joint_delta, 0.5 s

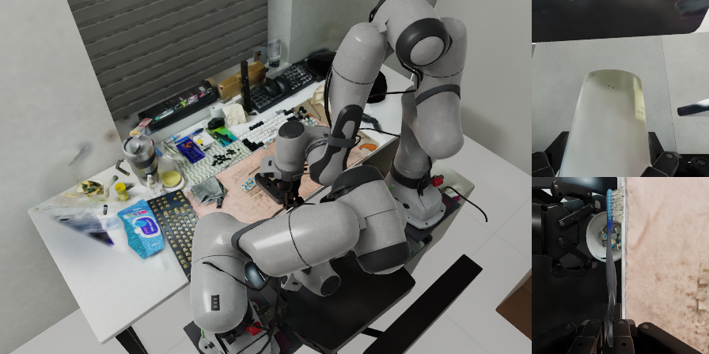R joints 58 11 0 -157 0 168 -33, 208 -30 66, 0 0 -100, 100 0 0, 9. L joints -124 61 27 -137 88 147 -16, 195 53 -80, 85 -7 -53, 8 100 1, 80. Camera -364 530 1176, 49 -40 -77, -63 -78 0

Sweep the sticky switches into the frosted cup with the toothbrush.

R441492493473507518427491 L477480476491443481529459
